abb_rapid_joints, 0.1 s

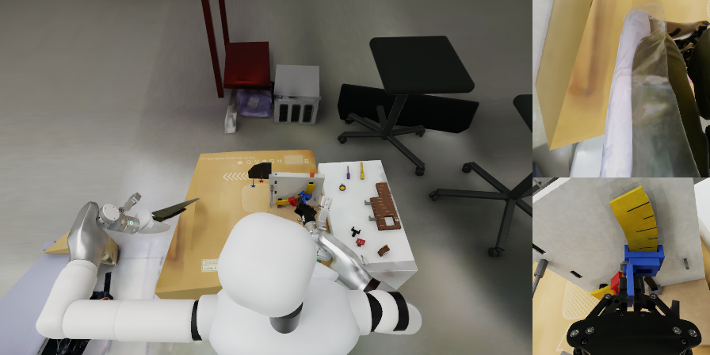R joints 6 32 -45 -108 -21 42 -10, 494 -124 104, 94 11 -33, -6 -88 -46, 6. L joints -38 85 55 -82 -31 0 -66, 384 417 113, 19 -48 -86, 19 -84 51, 70. Camera -160 33 1250, 56 -1 -83, -4 -100 -1
T_ROB_R: MoveAbsJ [6.2,32.1,-44.8,-108.3,-21.2,42.2,-9.7], vmax, fine, tool0;
T_ROB_R: g_MoveTo 5.9;
T_ROB_L: MoveAbsJ [-37.6,84.7,54.5,-82.0,-31.4,0.4,-66.0], vmax, fine, tool0;
T_ROB_L: g_MoveTo 70.4;

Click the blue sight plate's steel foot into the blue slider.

T_ROB_R: MoveAbsJ [5.4,32.3,-44.2,-108.0,-20.8,41.8,-10.5], vmax, fine, tool0;
T_ROB_R: g_MoveTo 0.0;
